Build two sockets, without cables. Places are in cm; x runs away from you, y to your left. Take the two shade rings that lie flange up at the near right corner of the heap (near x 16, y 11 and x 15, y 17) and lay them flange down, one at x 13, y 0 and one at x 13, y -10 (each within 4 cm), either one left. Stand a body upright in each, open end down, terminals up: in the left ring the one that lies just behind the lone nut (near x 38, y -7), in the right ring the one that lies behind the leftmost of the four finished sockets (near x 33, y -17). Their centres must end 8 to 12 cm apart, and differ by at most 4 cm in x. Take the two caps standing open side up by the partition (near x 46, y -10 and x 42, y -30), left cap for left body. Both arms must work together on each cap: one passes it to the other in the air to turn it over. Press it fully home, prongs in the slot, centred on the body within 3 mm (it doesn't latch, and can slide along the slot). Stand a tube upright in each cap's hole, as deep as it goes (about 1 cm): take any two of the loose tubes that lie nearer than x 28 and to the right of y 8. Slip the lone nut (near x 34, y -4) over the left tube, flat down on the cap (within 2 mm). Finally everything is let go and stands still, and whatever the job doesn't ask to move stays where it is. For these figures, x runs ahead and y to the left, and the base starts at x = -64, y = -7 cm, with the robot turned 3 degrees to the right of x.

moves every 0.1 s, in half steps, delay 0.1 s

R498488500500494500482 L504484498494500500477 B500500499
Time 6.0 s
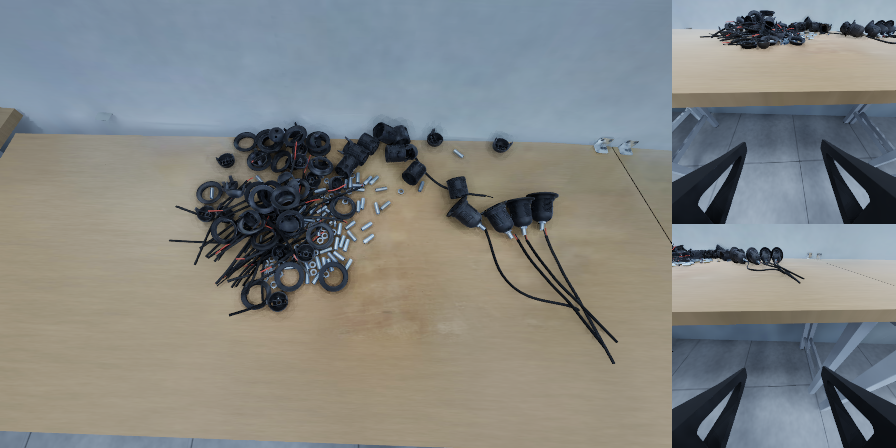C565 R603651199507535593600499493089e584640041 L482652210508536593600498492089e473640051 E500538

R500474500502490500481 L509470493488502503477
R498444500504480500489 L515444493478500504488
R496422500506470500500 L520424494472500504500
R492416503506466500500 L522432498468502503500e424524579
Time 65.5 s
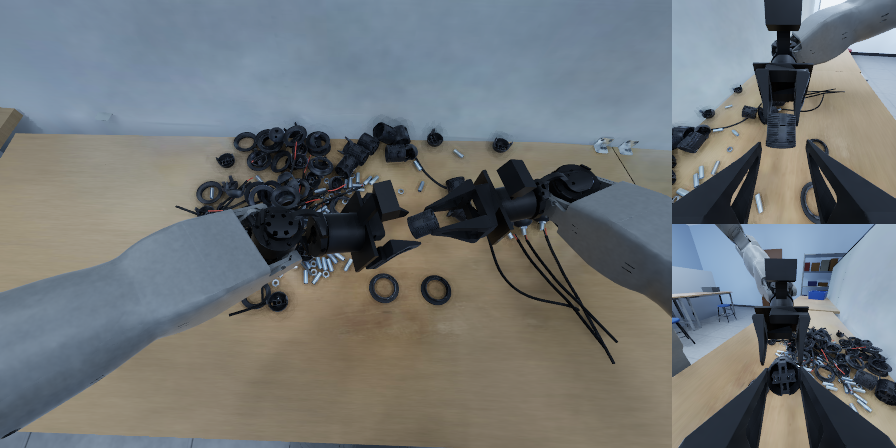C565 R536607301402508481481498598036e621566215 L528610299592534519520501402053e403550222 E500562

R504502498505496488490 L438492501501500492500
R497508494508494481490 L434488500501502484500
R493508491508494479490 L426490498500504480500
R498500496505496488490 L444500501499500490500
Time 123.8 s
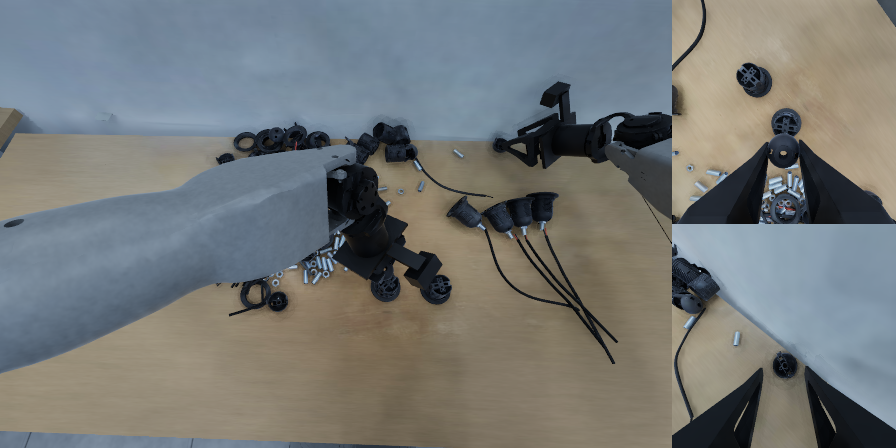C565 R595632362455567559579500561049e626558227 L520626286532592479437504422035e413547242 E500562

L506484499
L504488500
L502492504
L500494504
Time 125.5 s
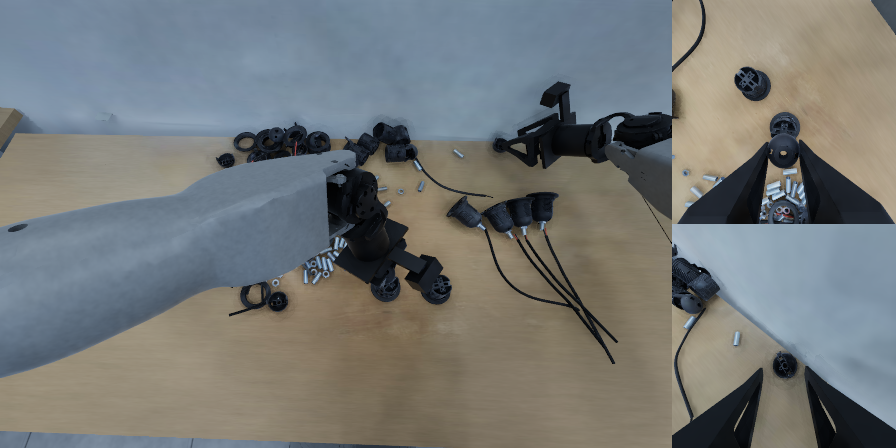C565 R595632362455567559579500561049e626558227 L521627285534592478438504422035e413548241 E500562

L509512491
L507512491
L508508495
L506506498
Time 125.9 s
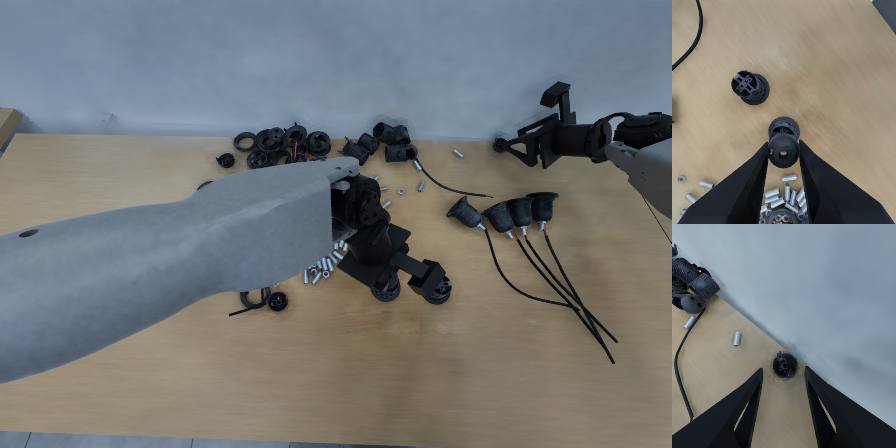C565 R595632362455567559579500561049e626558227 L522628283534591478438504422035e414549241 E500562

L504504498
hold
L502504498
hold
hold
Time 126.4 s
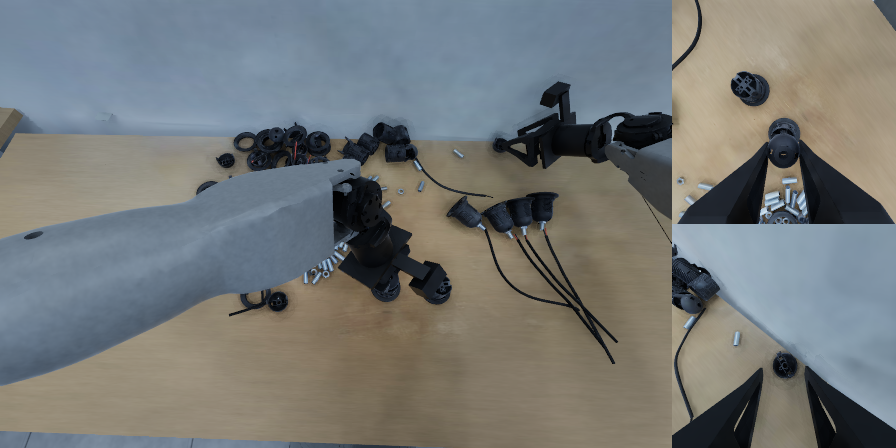C565 R595632362455567559579500561049e626558227 L522629283534591478438504422035e414549241 E500562

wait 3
L500500500
L502502500
L504504500
L506504499
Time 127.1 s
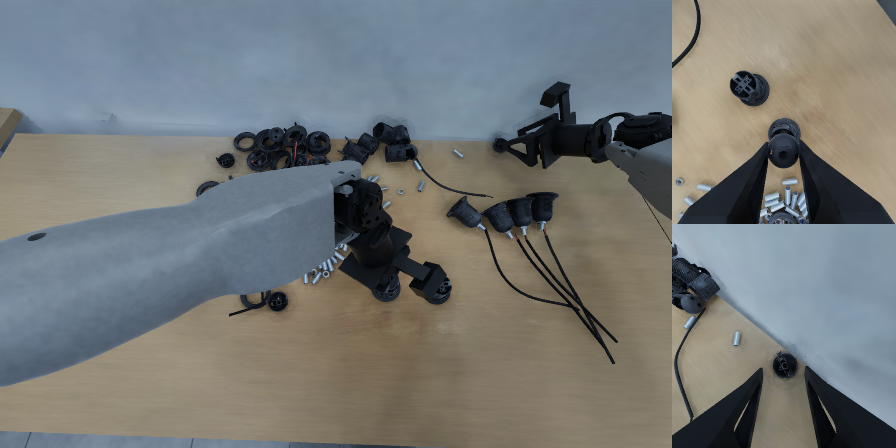C565 R595632362455567559579500561049e626558227 L522630283534591478438505422035e415549241 E500562

L506504498
L504504498
L502504498
L500504498
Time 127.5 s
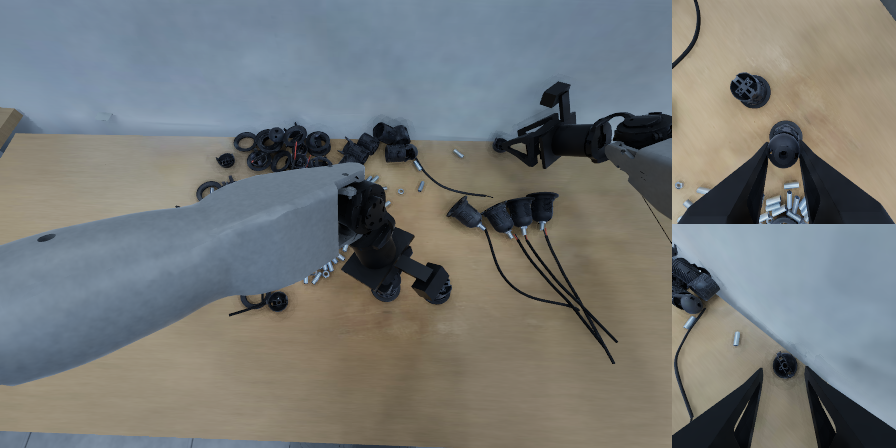C565 R595632362455567559579500561049e626558227 L523631283534591478438505422035e415550241 E500562

L500502498
hold
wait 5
R497502506
R495508510 L500500500
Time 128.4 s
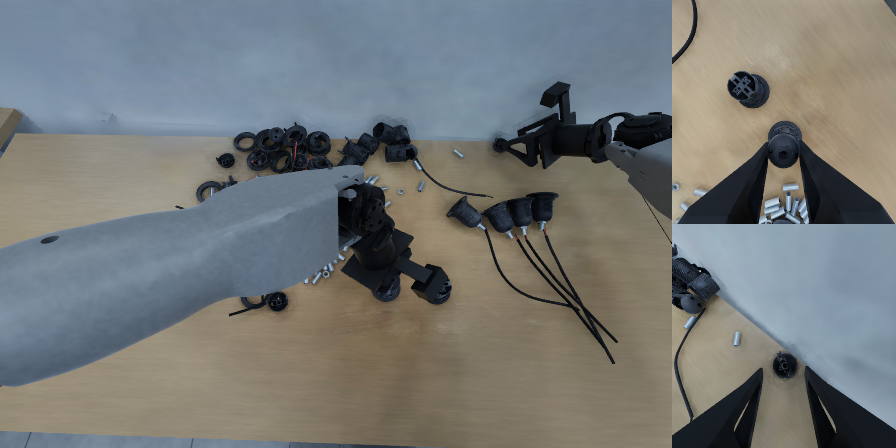C565 R595632362455567559579500561049e626558228 L523631283534592478438504422035e416550241 E500562

R491516515 L500504500
R487520515 L500504500
R489518513 L500504500
R491514509 L500502500
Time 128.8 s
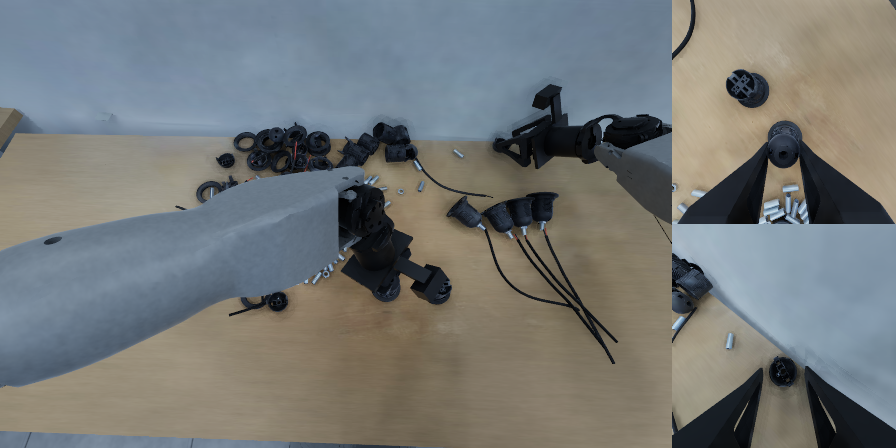C565 R594635364455567559580500560049e623558231 L523632283534592479438504421035e416550241 E500562

R497512506 L500502500
R500512504 L498504500
R500512502 L498504500
R498512502 L498504500
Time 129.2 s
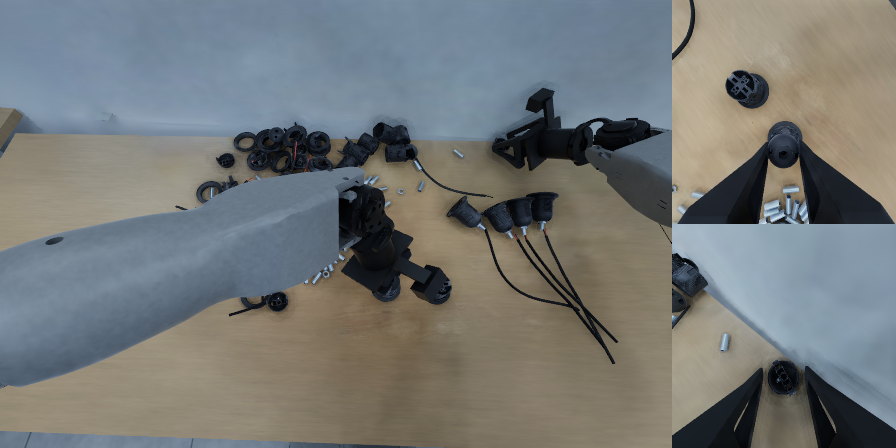C565 R593639365455567559580500560049e620558233 L523632283534591478438504422035e416551241 E500562

R496510502 L498506500
R498506502 L498506500
L498504500
L498504498
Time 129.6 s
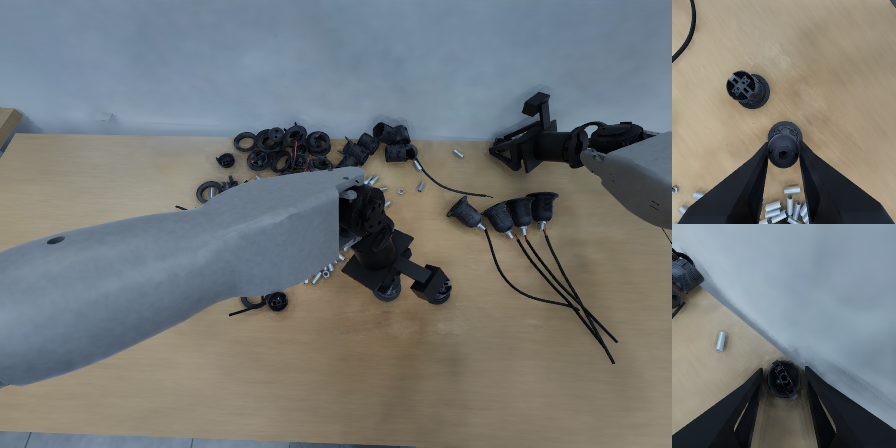C565 R593641365455567559580500561049e618558234 L524632283534591478438505422035e416551241 E500562

L498504498
L496504498
L496504498
L498504498
L498504498
L496504498
L496502498
L496504498
L496504498
L496504498
L496502498
L496504498
L498502498
L498500498
L498498500
L498496500
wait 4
R500498500500500500475 L498498500498500502516
R500498500500500500475 L500498500500500502516
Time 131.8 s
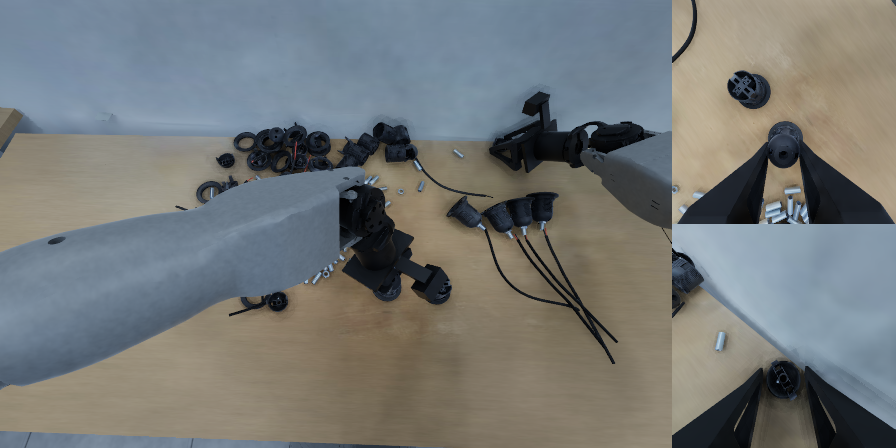C565 R593641365455567559580500561044e618558235 L524633283534591478438505422037e416551241 E500562

R500498500500500500485 L500496500500500500512
R500498500500500500490 L500498500
R500498500500500500490
R500498500500500500490
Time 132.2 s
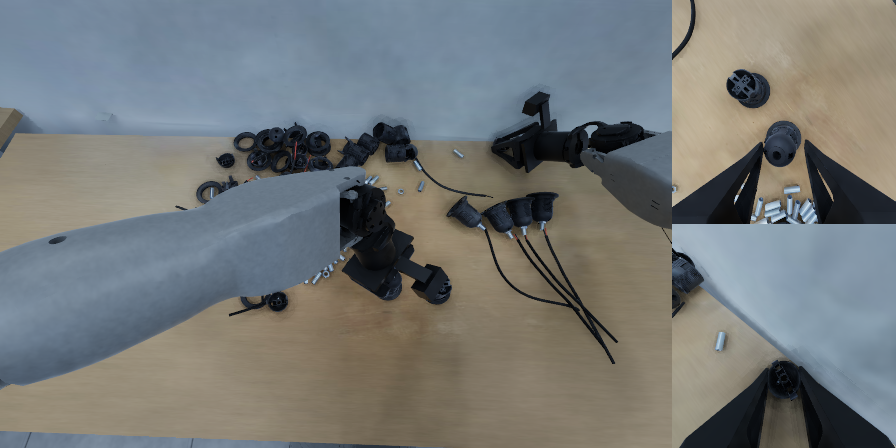C565 R593641365455567559580500561035e618558235 L524633283534592479438504421050e416551241 E500562

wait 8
L500498500500500500495
L500498500500500500495
hold
hold
hold
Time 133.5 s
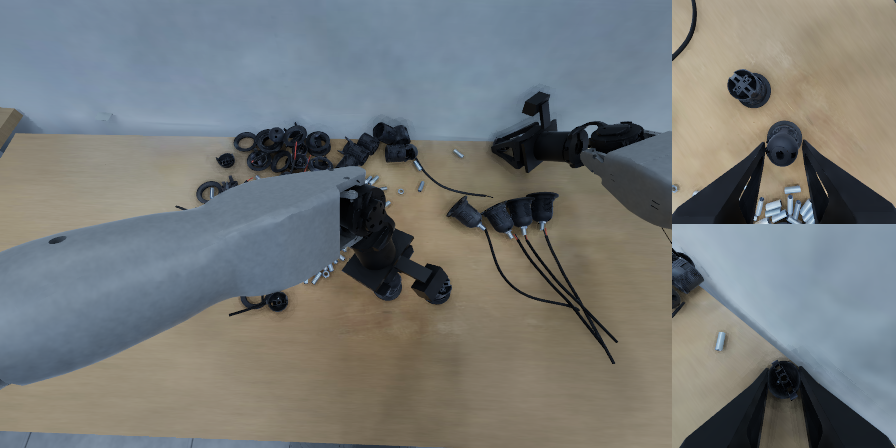C565 R593641365455567559580500561035e618558235 L524633284534592479438505421045e416551241 E500562

hold
L500498500500500500495
L500498500500500500495
hold
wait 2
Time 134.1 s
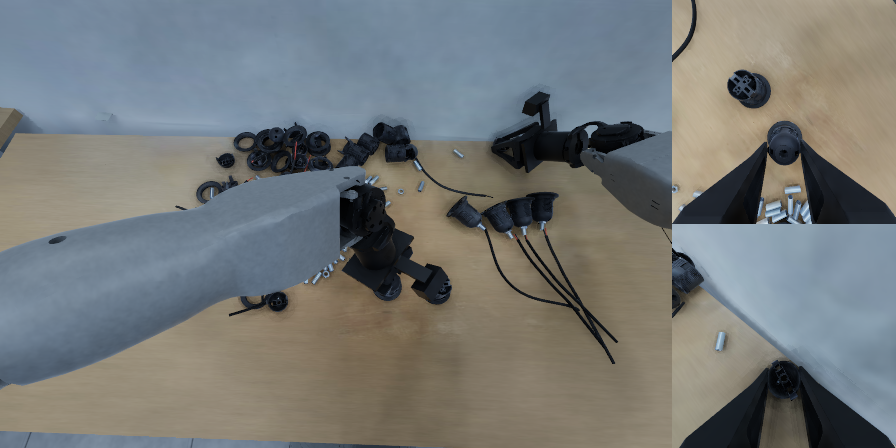C565 R593641365455567559580500561035e618558235 L524633283534592479438505422039e416551241 E500562

hold
L502498500500500500495
L500498500500500500495
L500498500500500500495
L500498500500500500508
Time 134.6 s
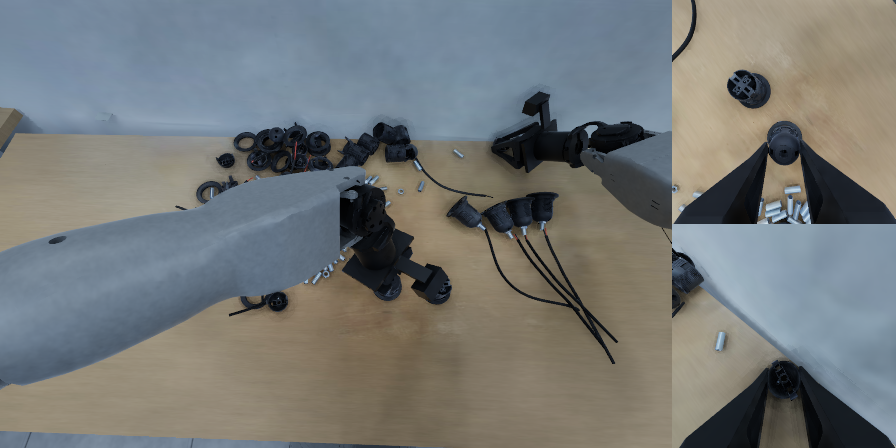C565 R593641365455567559580500561035e618558235 L524633283534592479438505422038e416551241 E500562

hold
hold
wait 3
L500496500500500500504
L502494502
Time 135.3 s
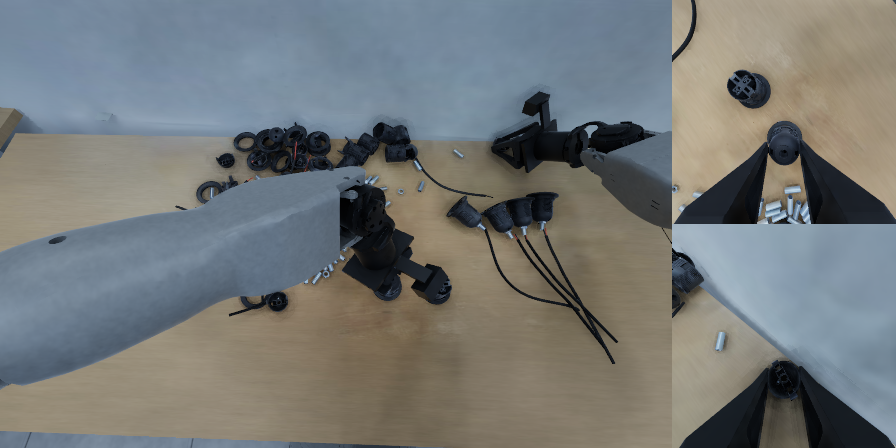C565 R593641365455567559580500561035e618558235 L524633283534591479438505422038e416551241 E500562

L502492502
L502490504
L500492504500500500519
L500494504500500500519
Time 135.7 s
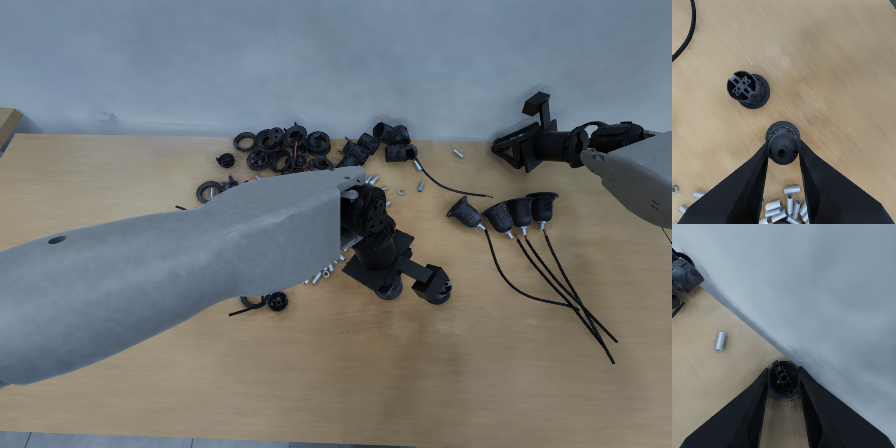C565 R593641365455567559580500561035e618558235 L524632283534592478438504422039e416551241 E500562

L502494504500500500512
L502492504
L502492504502496500500
L502492504502492498500
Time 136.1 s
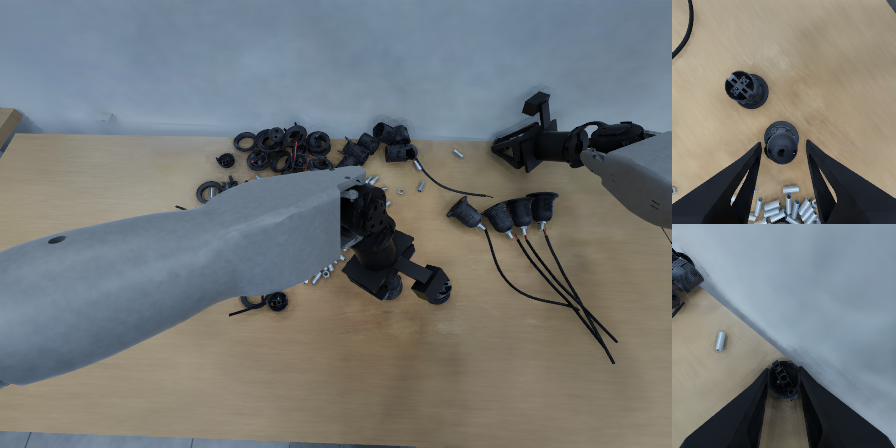C565 R593641365455567559580500561035e618558235 L523632283533592478438504422053e416551241 E500562

L502494502499482494500
L502494504497472490500
L498502494495466490500
L493506491495462490500
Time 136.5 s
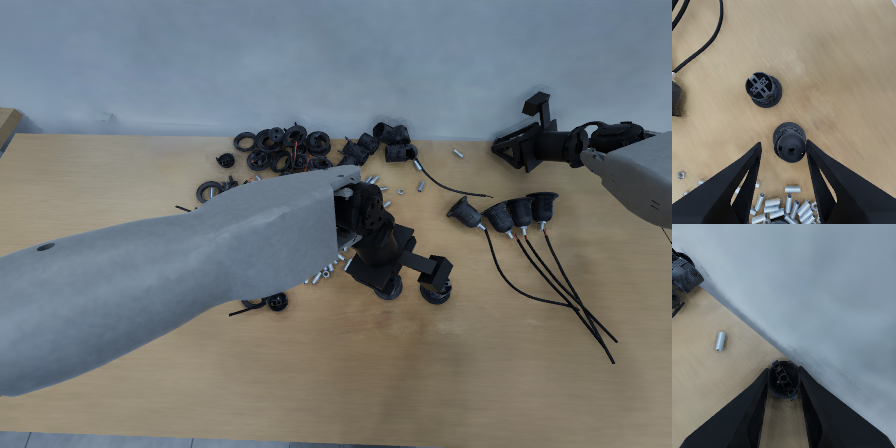C565 R593641365455567559580500561035e618558235 L525630285539590483447507415053e416552239 E500562

L497504488495462488500
L497504488495462488500
L497504490495462490500
L499504490493462491500
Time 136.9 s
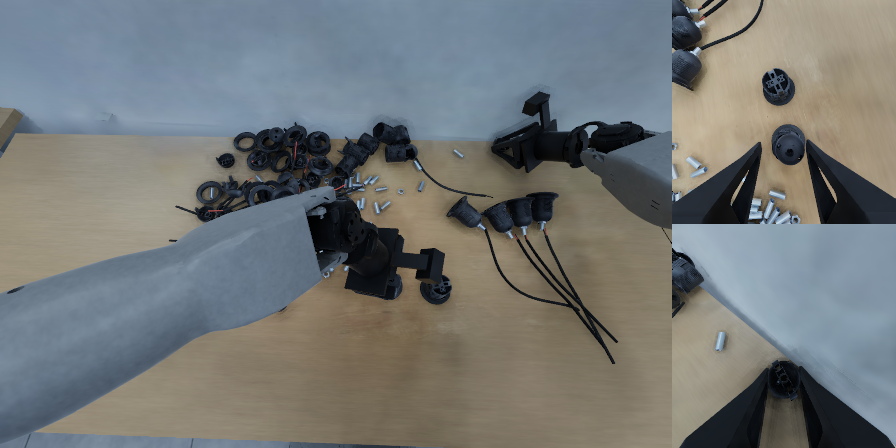C565 R593641365455567559580500561035e618558235 L525631285551586495476508403053e412555228 E500562

L499504490495464488500
L499504490495464488500
L499504486493462489500
L501504486493462489500e510524427
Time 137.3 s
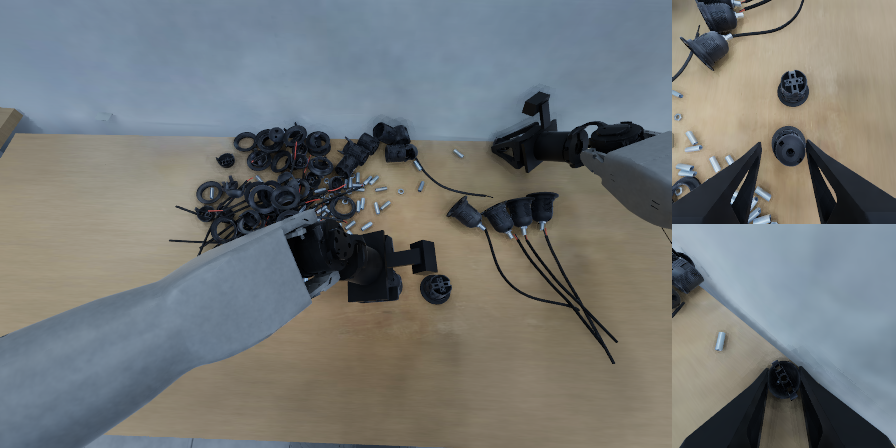C565 R593641365455567559580500561035e618558235 L524631286557582507504506400053e411558217 E500562

L503504486495462488500e514526423
L509506483495462486500
L512508479493472489500
L509510483495478492500
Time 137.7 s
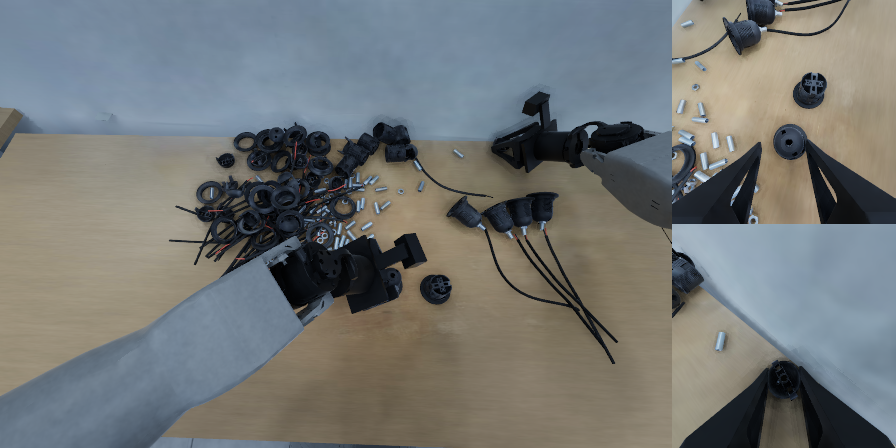C565 R593641365455567559580500561035e618558235 L522631287559578521528504404053e412562205 E500562

L505508494498486496500
L504504502500494496500
L502500504
L500498504
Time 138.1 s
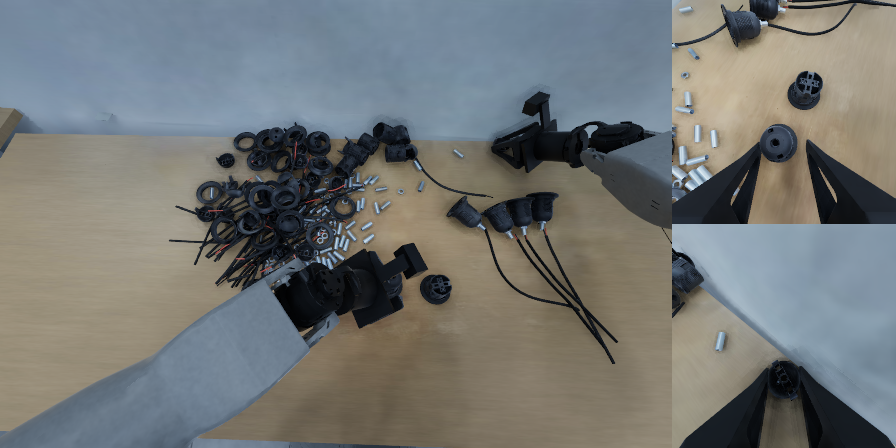C565 R593641365455567559580500561035e618558235 L524634283559577524537500407053e414564199 E500562

L500498504
L502496504
L502496506
L502496504
L500496504
L500496502
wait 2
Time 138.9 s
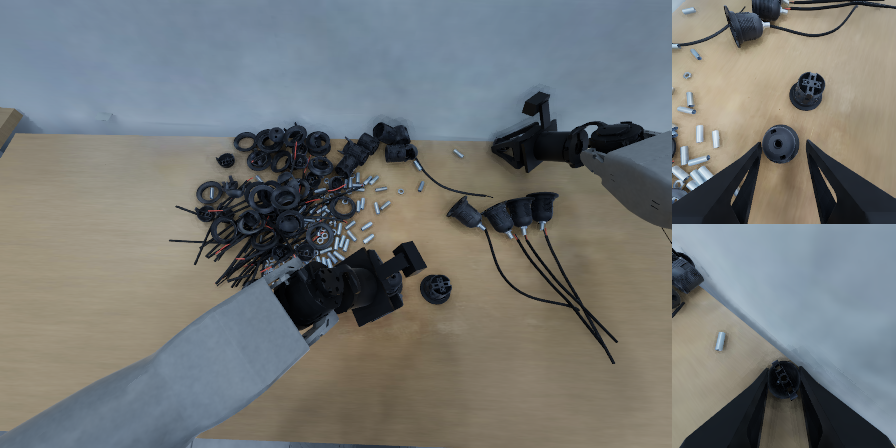C565 R593641365455567559580500561035e618558235 L524634284560576524537500407053e414564199 E500562

hold
L500496502500500500507
L500494502500500500507
L498490504500502502500
L497488506500506502500
L497488506500518504500
